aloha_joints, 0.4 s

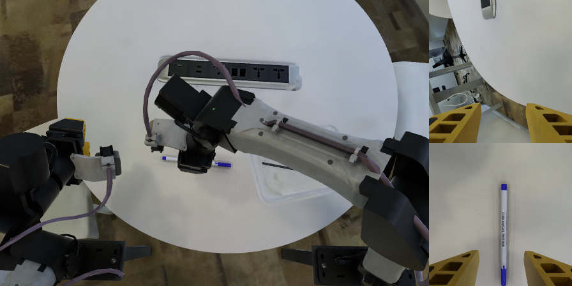R joints 56 114 89 -50 -9 -27, 223 65 86, 1 30 -95, 100 -9 -2, 40. L joints -14 32 25 -31 -7 86, 233 273 151, 79 -7 -61, -60 8 -80, 40. Camera 40 9 710, 31 1 -95, 2 -100 0
[-0.251, 0.555, 0.428, -0.533, -0.114, 1.501, 0.42, 0.970, 1.994, 1.546, -0.867, -0.153, -0.480, 0.42]

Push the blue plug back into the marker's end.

[-0.251, 0.555, 0.428, -0.533, -0.114, 1.501, 0.43, 0.970, 1.964, 1.562, -0.876, -0.155, -0.480, 0.43]
